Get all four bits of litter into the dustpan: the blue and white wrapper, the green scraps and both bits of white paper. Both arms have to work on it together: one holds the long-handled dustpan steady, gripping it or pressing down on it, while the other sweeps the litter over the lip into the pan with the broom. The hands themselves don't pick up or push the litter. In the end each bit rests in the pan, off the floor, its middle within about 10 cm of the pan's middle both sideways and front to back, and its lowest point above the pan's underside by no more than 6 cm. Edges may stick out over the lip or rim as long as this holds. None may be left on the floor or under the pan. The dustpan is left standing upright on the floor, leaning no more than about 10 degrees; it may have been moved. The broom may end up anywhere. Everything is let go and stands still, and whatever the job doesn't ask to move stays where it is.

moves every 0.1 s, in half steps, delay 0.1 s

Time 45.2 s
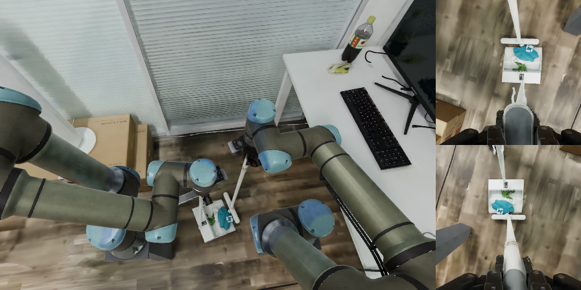C560 R525707348498600502460498592022 L483728324494599513542515410028

R485486488499520504490
R498484488498528507490
R497490484498528507490
R499492477500528506490
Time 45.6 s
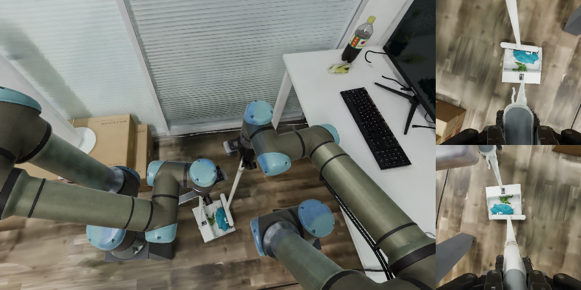C560 R523705346495600501474497597022 L483728324494599513542515410028

R500494470500526506490
R502494470502518506490
R500496470502510506490
R502484482
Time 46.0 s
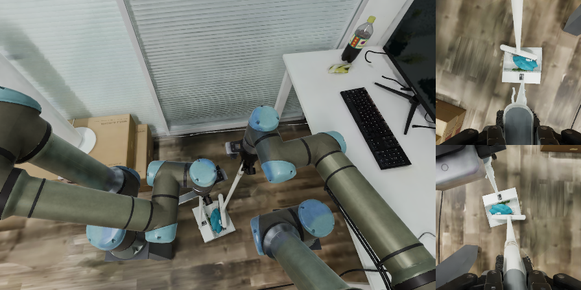C560 R523704340491600503487496599022 L483728324494599513542515410028

R502472493
R515464525499492496490
R526466546500484494490
R537478559501478489490
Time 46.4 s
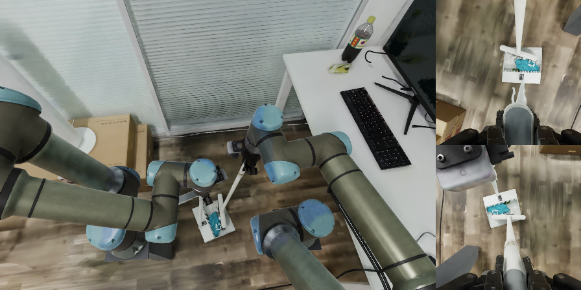C560 R525699341492600503484496599022 L483728324494599513542515410028

R536486555501478491490
R527494541499482492490
R518494528501488496490
R508498510
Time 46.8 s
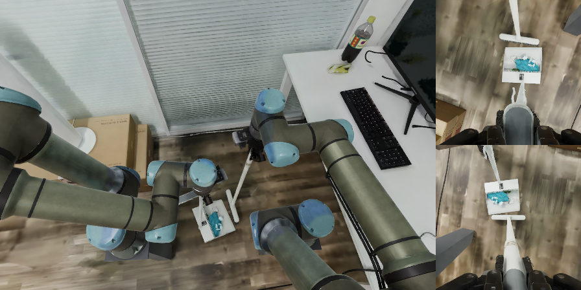C560 R530697350497600502472498596022 L483728324494599513542515410028

R504498505
hold
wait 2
R505498509
R512500517
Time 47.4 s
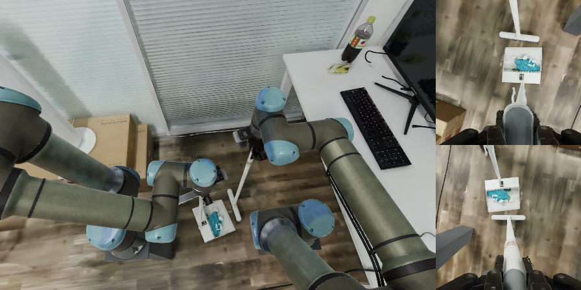C560 R531697351497600502470497595022 L483728324494599513542515410028

R528502537501502502490
R538504550
R557504573499506503490
R570504586
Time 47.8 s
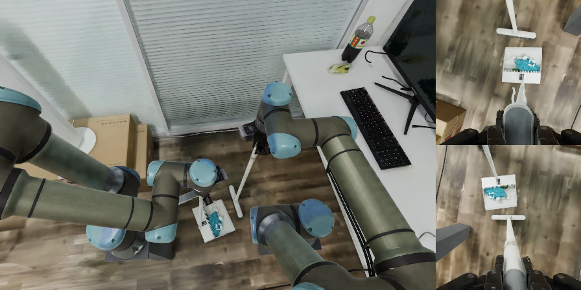C560 R537697358497600502471497596022 L483728324494599513542515410028

R588506609499506503490
R599508621499506504490
R606510629499508504490
R606510629499508504490
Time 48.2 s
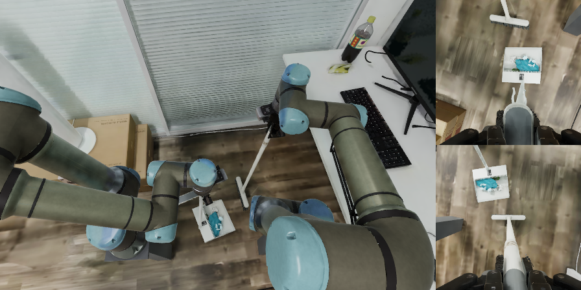C560 R555699381494600501476497597022 L483728324494599513542515410028

R606510629499506504490
R608510630499506504490
R607512628499506504490
R607512628499508504490
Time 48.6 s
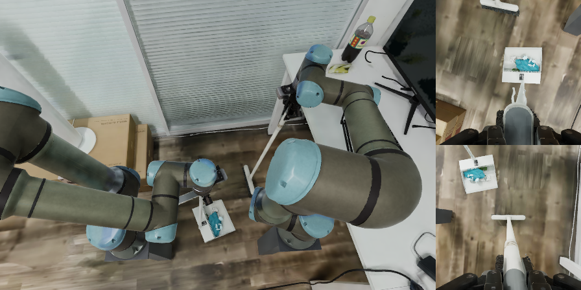C560 R575701405492600502480497598022 L483728324494599513542515410028

R604512625499508504490 L500500500500500500528
R604512623499508503490 L500500500500500500528
R591512606499506503490 L500500500500500500528
R582512590499504504490 L500500500500500500521
